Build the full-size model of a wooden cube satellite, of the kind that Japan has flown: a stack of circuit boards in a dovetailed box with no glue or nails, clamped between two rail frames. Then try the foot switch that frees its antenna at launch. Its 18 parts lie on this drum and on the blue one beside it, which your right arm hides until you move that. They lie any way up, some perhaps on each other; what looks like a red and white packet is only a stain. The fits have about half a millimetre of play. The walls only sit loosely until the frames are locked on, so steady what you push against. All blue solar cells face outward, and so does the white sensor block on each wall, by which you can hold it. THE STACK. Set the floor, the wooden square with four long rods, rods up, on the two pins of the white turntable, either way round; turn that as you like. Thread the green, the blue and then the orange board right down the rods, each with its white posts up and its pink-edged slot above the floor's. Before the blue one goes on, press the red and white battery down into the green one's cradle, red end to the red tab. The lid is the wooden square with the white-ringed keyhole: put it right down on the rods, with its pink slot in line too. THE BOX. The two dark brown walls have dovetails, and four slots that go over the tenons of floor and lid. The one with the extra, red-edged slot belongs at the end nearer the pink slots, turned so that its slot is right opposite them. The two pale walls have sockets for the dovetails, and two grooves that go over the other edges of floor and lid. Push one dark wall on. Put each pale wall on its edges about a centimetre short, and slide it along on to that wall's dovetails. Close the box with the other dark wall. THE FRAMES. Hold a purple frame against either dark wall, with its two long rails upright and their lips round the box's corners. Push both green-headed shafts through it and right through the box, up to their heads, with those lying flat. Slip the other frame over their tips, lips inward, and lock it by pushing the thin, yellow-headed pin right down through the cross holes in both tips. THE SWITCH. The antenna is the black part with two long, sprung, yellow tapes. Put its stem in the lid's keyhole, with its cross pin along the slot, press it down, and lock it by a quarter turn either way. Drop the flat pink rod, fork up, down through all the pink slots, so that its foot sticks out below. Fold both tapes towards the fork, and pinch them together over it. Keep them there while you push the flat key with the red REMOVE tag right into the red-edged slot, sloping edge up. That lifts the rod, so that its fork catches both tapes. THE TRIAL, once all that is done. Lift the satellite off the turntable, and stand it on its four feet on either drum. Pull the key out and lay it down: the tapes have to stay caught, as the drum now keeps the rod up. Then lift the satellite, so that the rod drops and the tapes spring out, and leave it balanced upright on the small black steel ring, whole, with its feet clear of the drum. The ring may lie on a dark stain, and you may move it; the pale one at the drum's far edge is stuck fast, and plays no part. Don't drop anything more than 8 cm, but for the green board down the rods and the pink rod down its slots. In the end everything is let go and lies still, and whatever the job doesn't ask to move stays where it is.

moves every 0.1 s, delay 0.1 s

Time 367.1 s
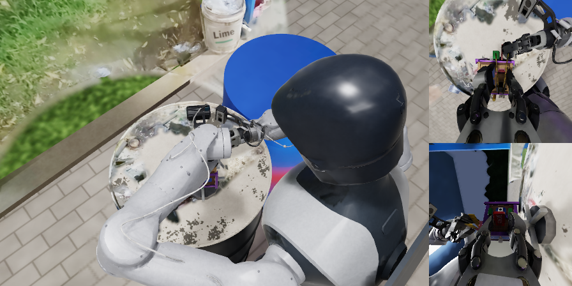C559 R489766412407496463496600498032e616730438 L491747401495587549599500511025e456674303

hold
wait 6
R509500503 L500492500
R518500507 L500483500
R526507506510500500500 L479484491504499500500
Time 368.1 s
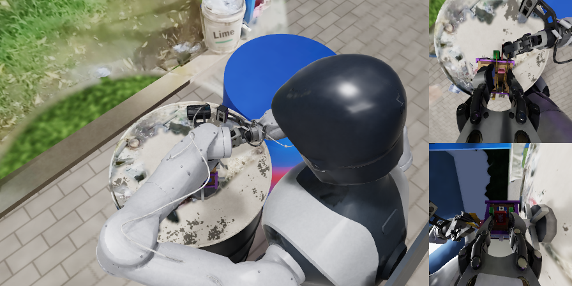C559 R491766412408495462495600498033e618729438 L492746401495587549599500511025e456674301

R530512504521501500500 L458490481508498501500
R523514498528502500500 L447496473510497501500
R514513493532502501500 L447498471510497501500
R510512488532501502500 L445503470509496501500e500527437
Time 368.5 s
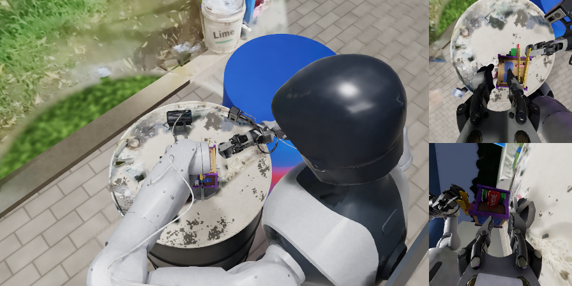C559 R502772409408509463494593537033e627725438 L473741392492579560599500513025e454678280

R510512488532501502500 L446507470510497501500e506530440
R511513488532501502500 L450519471509497500500
R512513487532501501500 L452528472508496500500
R512514487532501501500 L459542476506497500500
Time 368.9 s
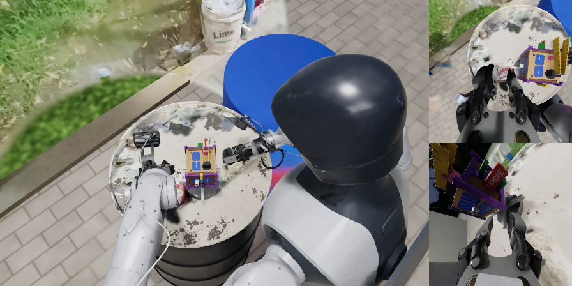C559 R506778403407524472492563577033e630724437 L452746382489569572599500515025e456687260

R511513486532500502500e508506495 L465551479505497500500
R511514485532500501500e505509495 L476546483503498499500
R511514485531501501500 L482536486
R501515485526500501500 L491519493
